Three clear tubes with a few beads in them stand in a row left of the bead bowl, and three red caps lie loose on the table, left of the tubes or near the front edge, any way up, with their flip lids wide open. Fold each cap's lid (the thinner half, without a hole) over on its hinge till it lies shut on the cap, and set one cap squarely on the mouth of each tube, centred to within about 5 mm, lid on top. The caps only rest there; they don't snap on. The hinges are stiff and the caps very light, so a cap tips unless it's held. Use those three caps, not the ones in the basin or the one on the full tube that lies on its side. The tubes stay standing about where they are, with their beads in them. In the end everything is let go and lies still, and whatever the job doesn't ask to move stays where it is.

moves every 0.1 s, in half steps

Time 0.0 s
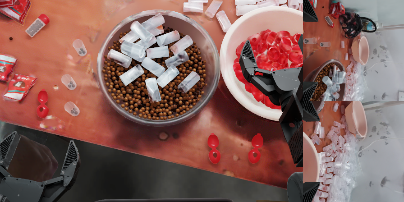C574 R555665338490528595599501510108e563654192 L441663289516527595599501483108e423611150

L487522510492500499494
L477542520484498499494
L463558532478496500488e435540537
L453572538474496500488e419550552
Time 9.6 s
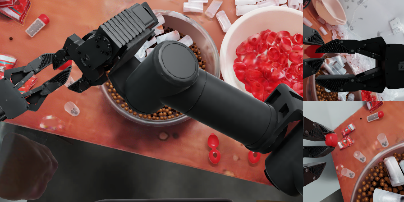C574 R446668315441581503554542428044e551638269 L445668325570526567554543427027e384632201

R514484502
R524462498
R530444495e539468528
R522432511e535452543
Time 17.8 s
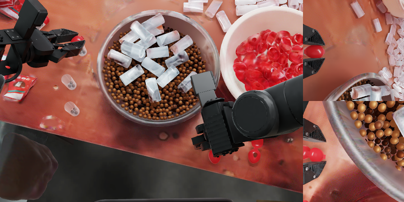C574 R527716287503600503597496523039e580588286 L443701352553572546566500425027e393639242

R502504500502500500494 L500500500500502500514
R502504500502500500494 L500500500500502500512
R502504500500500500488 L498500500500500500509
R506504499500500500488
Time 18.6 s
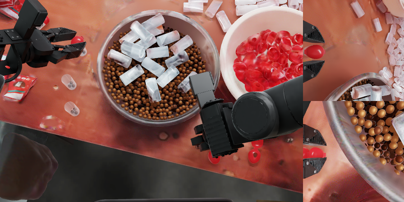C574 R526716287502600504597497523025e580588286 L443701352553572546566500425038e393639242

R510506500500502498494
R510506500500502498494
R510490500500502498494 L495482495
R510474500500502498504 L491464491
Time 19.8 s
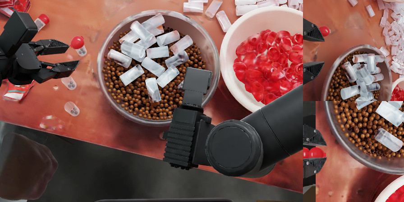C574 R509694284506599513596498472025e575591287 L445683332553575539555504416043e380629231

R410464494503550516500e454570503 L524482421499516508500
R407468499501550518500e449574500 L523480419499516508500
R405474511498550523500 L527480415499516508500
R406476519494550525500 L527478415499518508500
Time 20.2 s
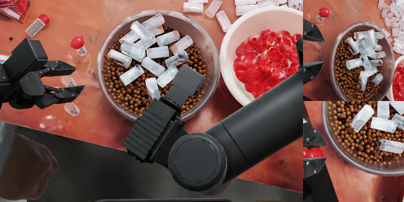C574 R492688286498599512579509440025e566604287 L450678315553578532544507411043e375623225

R412480531490550526500 L526478413499518508500
R411484537486548527500 L527476415499516508500
R422490541484542527500e477570473 L526480421497514507500
R430494542484536525500e481570471 L521480432499514504500
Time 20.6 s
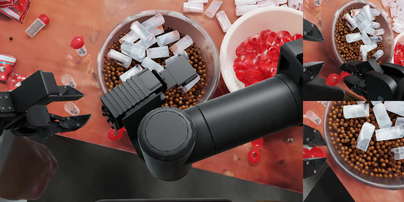C574 R477686294484599506554514417025e560615284 L455674299553581526533508406043e371618220

R453500532484528517500 L514486451499510504500
R463498524488520514500 L510490464498506502500
R480498513493510507500 L505494483
R493498505 L501500494
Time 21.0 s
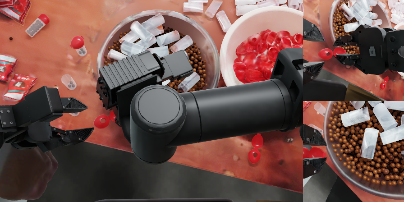C574 R471686298477597501543511410025e558621281 L457672293553582523530508405043e370616218

R496498501
hold
R498498500
R498498500
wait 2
L510512500504492501500
L518522499508486501500
L532528495508486497500
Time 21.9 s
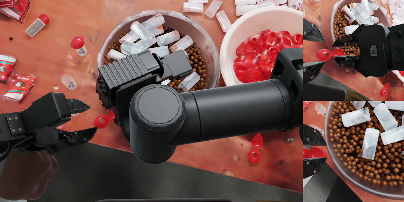C574 R471686298477597501543511410025e558621281 L459675294550581530536512408043e372620217

L532534499508486497500
L530530499504492497500
L525524502
L513516508
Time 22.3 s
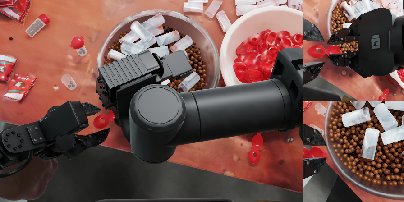C574 R471686298477597501543511410025e558621281 L464681294549580535541514410043e376626217

L509512507
L505506505
L505504503
L503500504500498500494
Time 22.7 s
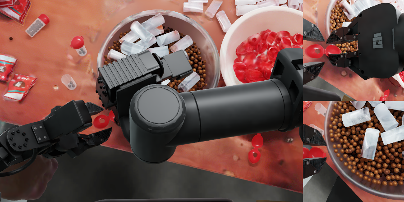C574 R471686298477597501543511410025e558621281 L464682294549580535541514410043e376626218

L503498504500498500494e497494509
L504498501500500498488e493492507
L500498502502502500488
L498500500500500500488
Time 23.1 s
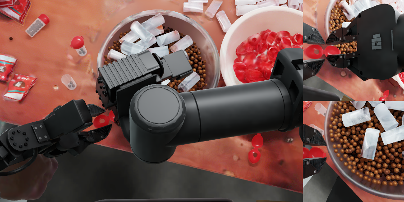C574 R471686298477597501543511410025e558621281 L465682295549580535541514410030e376626218

L500500500500500500488
L500500500500500500488
L502500500500500500488
L502500500500500500494
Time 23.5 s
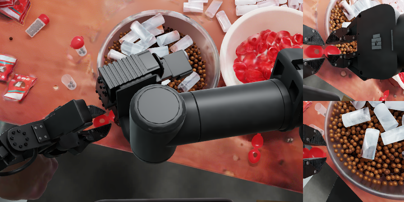C574 R471686298477597501543511410025e558621281 L464682295549580535541514410027e376626219

L502500500500500500494
L500500500500500500494
L500500500500500500504
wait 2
R498498500500500500514
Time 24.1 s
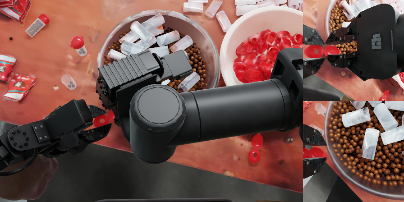C574 R471686298477597501543511410026e558621281 L465682295549580535541514410027e376626219

R498498500500500500514
R500500500500500500511
R502500502500500500505
hold
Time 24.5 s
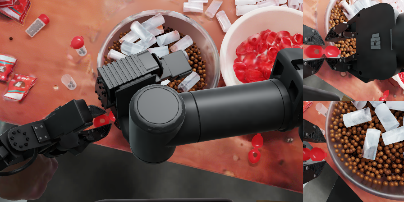C574 R470685298477597501543511411038e558621281 L465682295549580535541514410027e376626219

hold
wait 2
R504480499
R510460498
R508440511506496501500 L493500507503498493500
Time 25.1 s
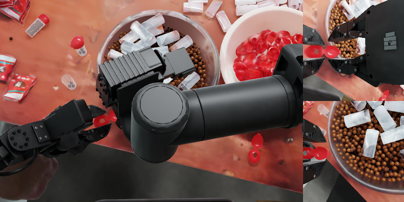C574 R472680298477597501544511411038e559619283 L465682295550579536542514410027e376625218

R507430517512492502500 L488500514504498489500
R495446531519488503505 L472504525509494482500
R486468541525484502505 L465500536514492475500
R485482543525480502500 L457506533516488473500
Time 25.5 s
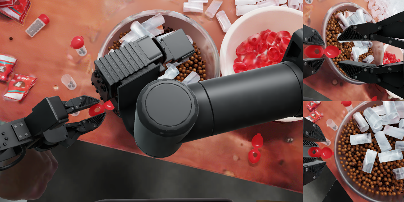C574 R470671303475596511552523418042e561612285 L461680302560566545547516413027e374621207

R485484543524478500500 L461504535522488472500
R487484547524480498500 L464504530526486472500
R490484548522478498500 L469500531527486469500
R494484548520478497500 L476496528532486471500
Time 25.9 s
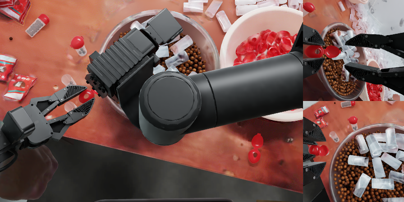C574 R467668312472594521565535432043e562608287 L455678309568541561558522422027e381626195

R498482549517480495500 L482494527538484472500
R499480545513480496500 L491490522542482471500
R503480544509482494500 L495488519542482473500
R508482535505486495500 L502486514541484477500
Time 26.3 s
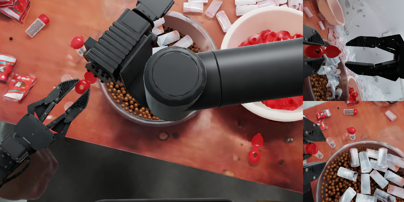C574 R467665319472593524575537445043e564603288 L454674313564506577571532438027e395638191

R507482529503488495500 L506488513538484482500
R507490519502490498500 L508490509528488487500
R507492515500494498500 L507492507519492491500
R506496509 L503496504509496494500
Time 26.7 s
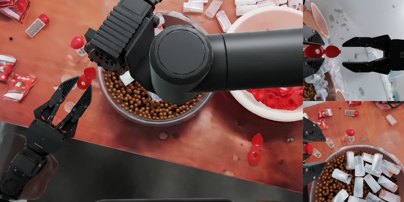C574 R468663322472593523579536450043e566601288 L455672315558486580579536450027e405646193

R501496506e502508498
Re502510498
hold
hold
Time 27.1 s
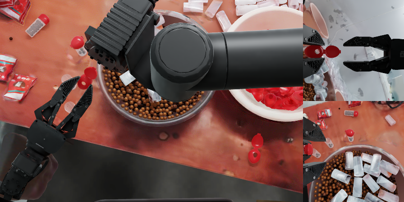C574 R468662322472593523579536450043e566602288 L455672315558485580579536450027e406647194

hold
R502526486
R505550471
R502534461
R497504468
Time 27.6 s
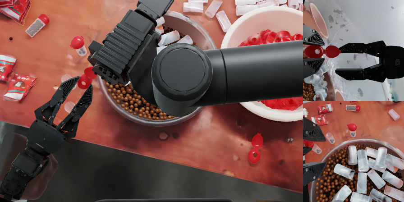C574 R468668318473593523579535450043e566605287 L455672315558485580579536450027e406647194

R485488470
R482488466
R478494465
R478498467
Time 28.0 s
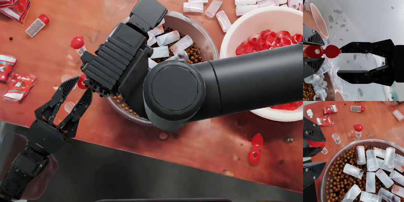C574 R465666312472593523579536450043e563605288 L455672315558485580579536450027e406647194

R470514464
R466530465
R471532472
R481526485e480502501
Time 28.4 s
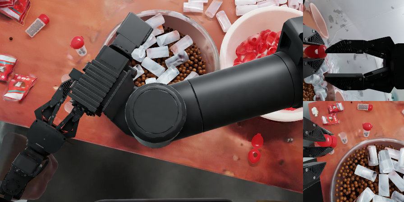C574 R460671306472593523579536450043e557607288 L455672315558485580579536450027e406647194

R490522500e490500502
R495522509
R499514508
R500508502
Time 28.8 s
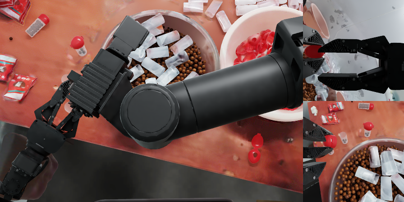C574 R458674307472593523579536451043e556607288 L455673315557486581579535450027e406647194

R506494499 L502494500
R510484496 L502494500
R512458488
R513440482 L498504500
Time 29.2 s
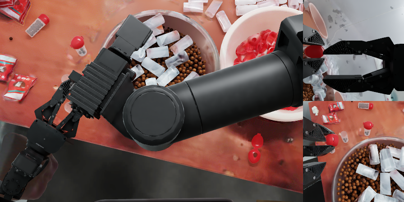C574 R460669305473594522579535450043e557605288 L455671315558485580579536450027e406647194

R498428490 L498504500
R486428502 L498504500
R485454507 L498504500
R492482503
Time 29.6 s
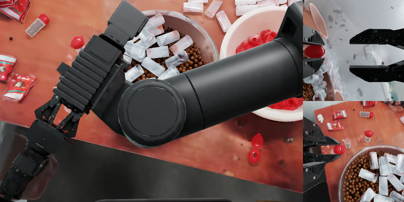C574 R459658305472593523579536450043e556600290 L455672315558485580579536450027e406647194

Re500488502
hold
hold
hold
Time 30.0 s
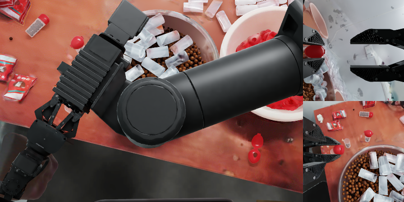C574 R459658305472593523579536450043e556599290 L455672315558485580579536450027e406647194

hold
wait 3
R523512492510494496496 L497508507495500507500
R546524482521488493500 L494516511488500512500
R579542473530482485500 L492520513482502515500
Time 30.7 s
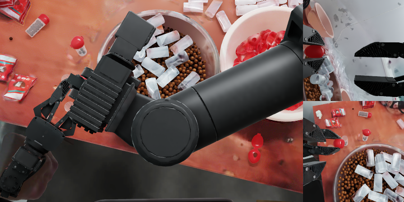C574 R464661302474591531583538459040e559597290 L454675317558494581577537448027e403645193

R596550468534476482500 L490526514477504518500
R608556464529476479500e533450503 L486524514477506518500
R608556468527478477500e517448503 L484520513477506518500
R609552474523480478500 L482522513476504516500
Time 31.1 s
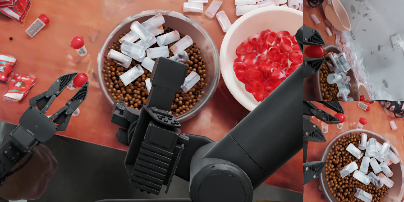C574 R484671296478586547592534481040e565589290 L450682320560517579571536439027e396640193

R611556470517482477500 L482520511476504514500
R611554474510484476500 L477520510476506512500
R611554474504486475500 L475516508478506512500
R610552480498490478500e559494486 L471516509478504512500
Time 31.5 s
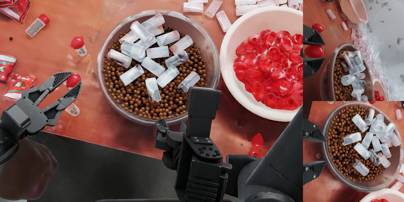C574 R505681291486585550598520494040e569585290 L445687321560536572566529431027e389635196

R613552484493492479500e577492477 L471514509477506510500
R615552487485496480500 L467512507477506506500
R614548490481498481500 L462510506477504506500
R609540497475500484500 L460510502476506504500
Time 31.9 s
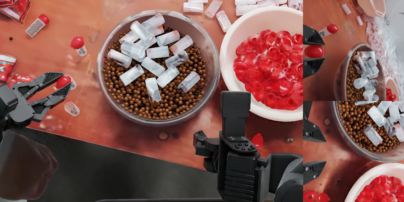C574 R527692286496593537600506498040e584580284 L438691321560551561562518424027e383631202

R608538503471502484500 L458508503478506502500
R596530515471506486500 L456508503480504501500
R588528516469508487500 L459506499482504501500
R570522519472508490500e528476475 L465502500486504500500
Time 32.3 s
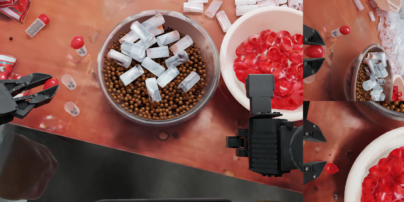C574 R546700285506599513600495495040e594570277 L430693320562560550559506419027e379628207

R558518523475508494500e518488485 L469502499488502498500
R541512518481506497500 L478500500489502498500
R531508517488504498500 L484500501494502499500
R513504508494502499500 L492498501
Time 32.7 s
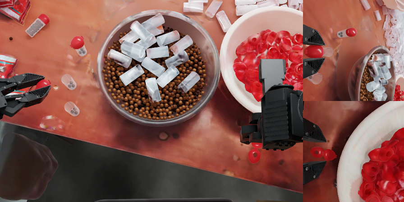C574 R554703286509600500599491493040e596569275 L426694320563562546558501419027e377626210

R506500509
hold
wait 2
R501508504 L516504512
R503518504 L530508522
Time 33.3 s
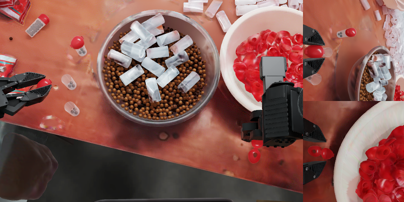C574 R554703287509600500599491493040e595569276 L427694321564562545558500418027e377627211

R502530500 L543514529
R502536500500502498500 L548516533
R502538498 L545516527
R501538496 L536516524
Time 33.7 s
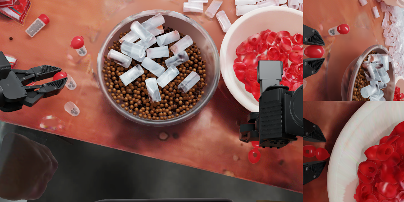C574 R555710288510600500599490492040e593574278 L435697327564562545558501418027e380632216

R502534498e499530504 L518516513
R502530498 L507512505
R502522498 L500510502
R502518498 L502508502
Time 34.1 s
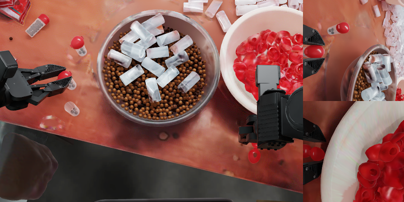C574 R555715288510599500599490492040e593578279 L437700328564562545558500418027e382634218

R500512500 L502506502
R500508498 L502504500
R500506500
hold
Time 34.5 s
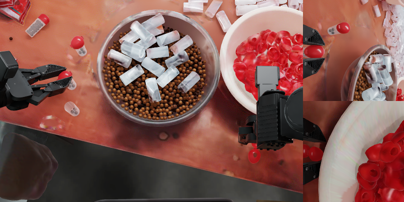C574 R556716287510599500599490492040e593579279 L437700328564562546558501418027e382634218

hold
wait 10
R500504500500500500494 L502500500500500500514
R500504500500500500494 L500500500500500500512
R500504500502500500488 L500500500500500500509
